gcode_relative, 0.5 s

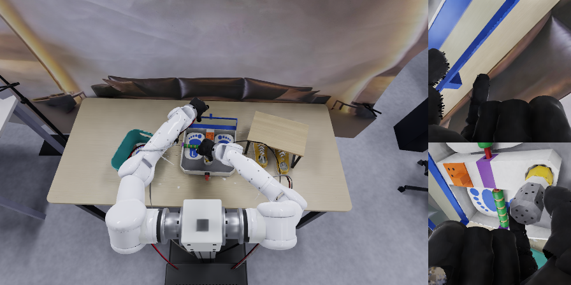R 436 -9 114, -1 2 -100, -83 -56 0, 27, tips -43 -127 196, -22 -158 195, -42 -128 96, -29 -131 86, -8 -124 84. L 653 32 169, 3 -15 -99, 96 -28 7, 39, tips -23 127 202, -14 172 189, -28 134 93, -16 135 89, 2 128 78. Camera -147 -24 1279, 49 -2 -87, -2 -100 1

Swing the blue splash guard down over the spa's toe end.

T1 G91 G1 X1.8 Y-0.8 Z-2.2 A0.0 B0.1 C0.0 S0.0
T2 G91 G1 X0.0 Y0.0 Z0.0 A0.0 B0.0 C0.0 S41.7
